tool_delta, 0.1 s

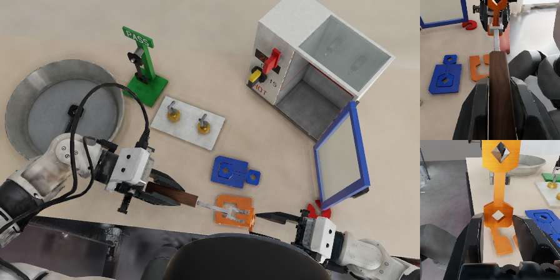R 82 613 75, -95 15 28, 28 -2 96, 27. L -55 578 119, 87 41 -27, -29 -1 -96, 18. Camera 681, 0 94 35, 100 0 0

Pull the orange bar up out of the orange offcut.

R500500500500500500473 L500502509499499500482
